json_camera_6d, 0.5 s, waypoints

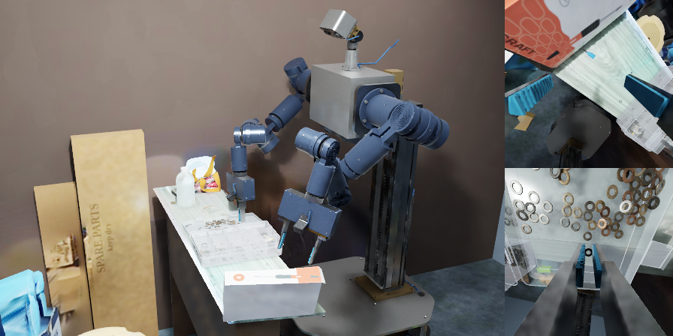R -38 182 1921, 4 98 20, -40 -17 90, 9. L 122 235 1480, -28 93 24, -84 -36 40, 92. Camera 860, 0 -94 -34
{"right": {"position": [-0.038, 0.182, 1.921], "rotation": [-0.913, 0.121, -0.389, -0.405, -0.169, 0.899], "gripper": 0.009}, "left": {"position": [0.122, 0.235, 1.480], "rotation": [-0.455, 0.089, -0.886, -0.844, -0.360, 0.397], "gripper": 0.092}}

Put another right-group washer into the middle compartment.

{"right": {"position": [-0.046, 0.163, 1.876], "rotation": [-0.942, -0.017, -0.334, -0.335, 0.059, 0.940], "gripper": 0.007}, "left": {"position": [0.122, 0.235, 1.483], "rotation": [-0.455, 0.090, -0.886, -0.844, -0.361, 0.397], "gripper": 0.092}}
